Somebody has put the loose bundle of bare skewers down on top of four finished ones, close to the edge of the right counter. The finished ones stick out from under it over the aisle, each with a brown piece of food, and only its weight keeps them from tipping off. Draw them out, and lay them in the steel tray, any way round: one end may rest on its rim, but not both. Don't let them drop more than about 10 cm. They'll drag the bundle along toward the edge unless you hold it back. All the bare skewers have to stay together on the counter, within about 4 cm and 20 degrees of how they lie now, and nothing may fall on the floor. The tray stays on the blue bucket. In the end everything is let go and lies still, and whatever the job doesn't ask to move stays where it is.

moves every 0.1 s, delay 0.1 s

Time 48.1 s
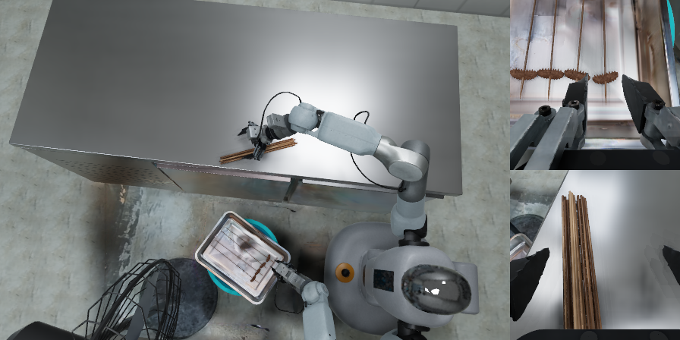C576 R482809352426566487484502599093e619752323 L517913243448577537558500582030e554793151

R508462502501500503500e504489482 L506475500
R504478502 L505489500
R501485501 L502496500
R500490499 L502500500
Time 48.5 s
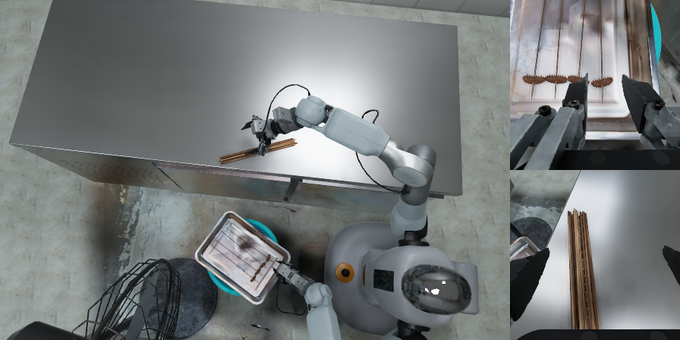C576 R484802353425565488484501599093e620750320 L518907243448577537558500582030e557788148

R500490498
R500490498 L502500500
R500490498
R499493498
R499496499
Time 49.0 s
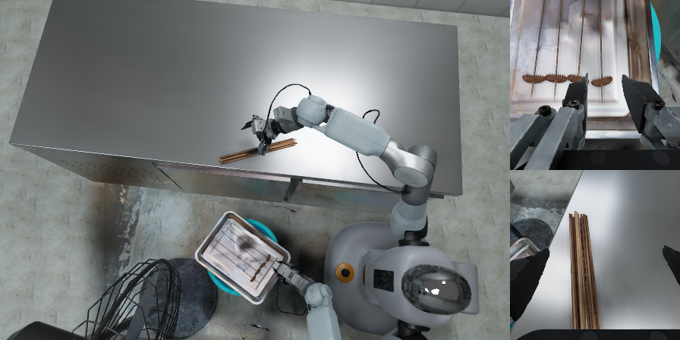C576 R484800353425565488484501599093e621750319 L519907243448577537558500582030e557788148

R500497500
hold
hold
hold
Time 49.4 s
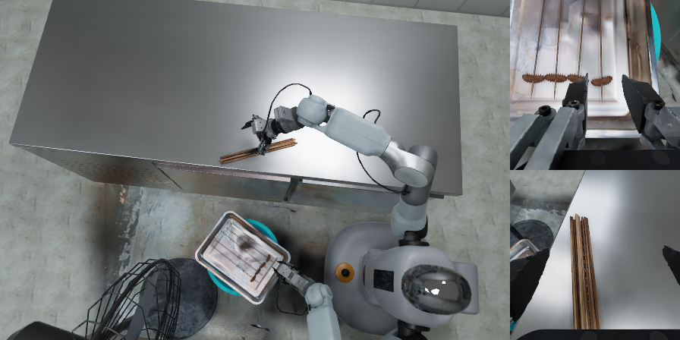C576 R484799353424564488484500599093e621749319 L519907243448577537558500582030e557788148

hold
hold
hold
hold
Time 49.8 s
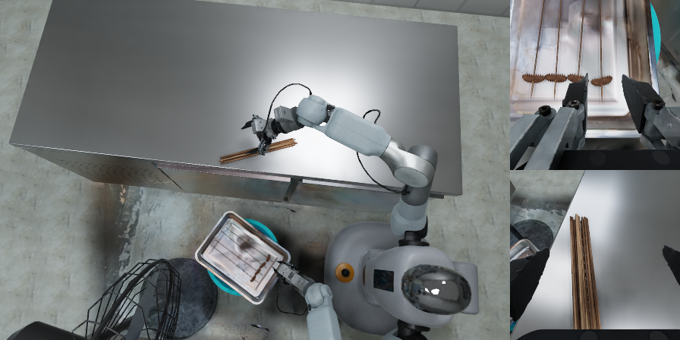C576 R484799353424564488484500599093e621749319 L519907243448577537558500582030e557788148

hold
hold
hold
hold
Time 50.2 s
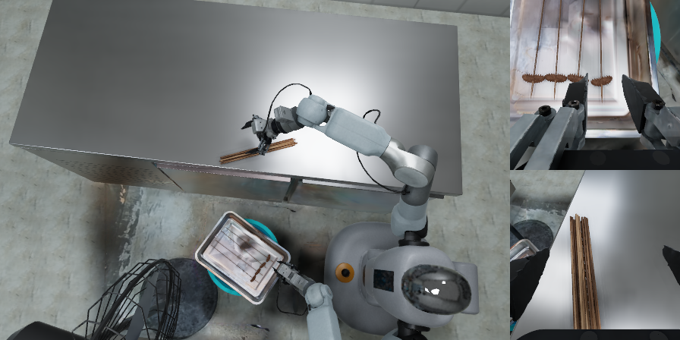C576 R484799353424564488484500599093e621749319 L519907243448577537558500582030e557788148

hold
hold
hold
hold
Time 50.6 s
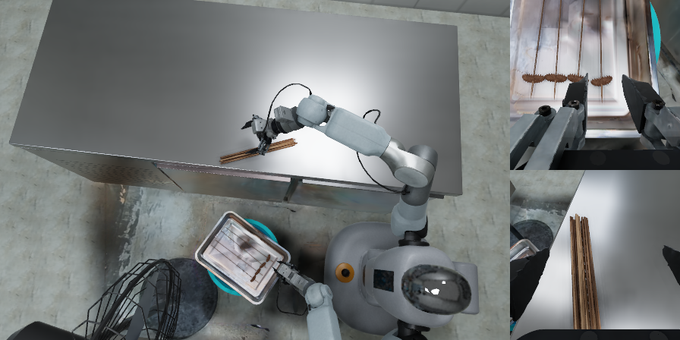C576 R484799353424564488484500599093e621749319 L519907243448577537558500582030e557788148

done
